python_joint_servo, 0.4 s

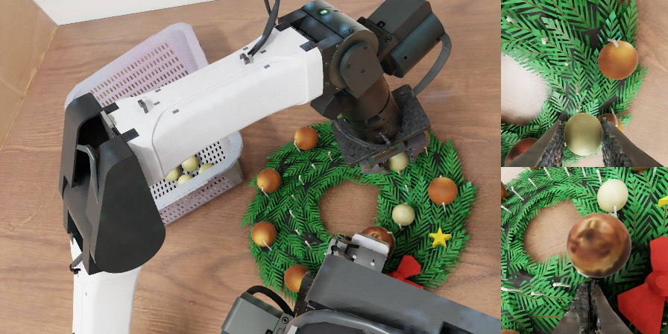R joints 73 101 34 -2 47 84, 207 -16 30, 78 -1 -63, -23 -93 -28, 0. L joints -40 131 112 -66 2 -68, 345 -63 84, 4 -8 -100, 44 -89 9, 27. Camera -2 -201 699, 43 44 -79, 21 -90 -39
right.servo_j([1.270, 1.768, 0.599, -0.037, 0.826, 1.472])
right.gripper.move(0.000)
left.servo_j([-0.706, 2.287, 1.954, -1.144, 0.039, -1.194])
left.gripper.move(0.027)

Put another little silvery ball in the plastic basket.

right.servo_j([1.268, 1.785, 0.589, -0.047, 0.769, 1.470])
left.servo_j([-0.681, 2.244, 1.930, -1.175, 0.040, -1.152])
left.gripper.move(0.022)
